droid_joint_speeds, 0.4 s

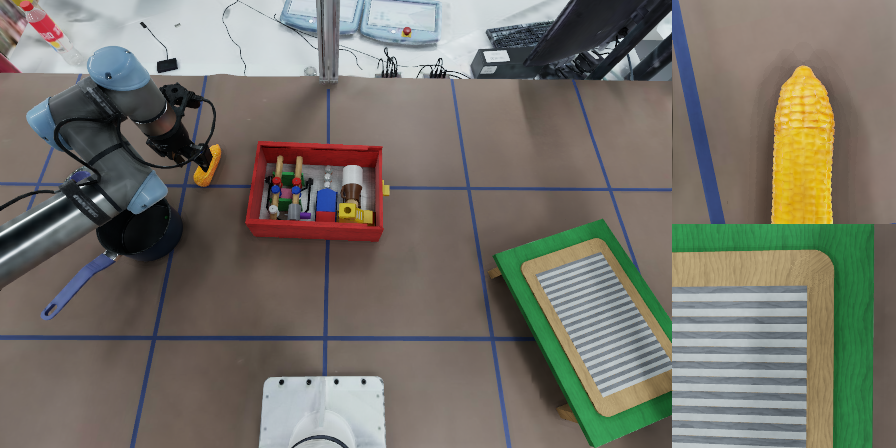R joints 77 -125 130 -82 138 1, 265 -674 252, -3 8 -100, 30 -95 -8, 43. L joints -53 -123 -79 -102 -124 -36, 619 334 84, 1 0 -100, -21 -98 0, 62. Camera 188 -20 788, 36 -1 -93, 0 -100 1

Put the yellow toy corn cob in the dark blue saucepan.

[0.00, 0.00, 0.00, 0.00, 0.00, 0.00, 0.50, 0.00, -0.09, 0.20, -0.11, 0.00, 0.00, 0.29]
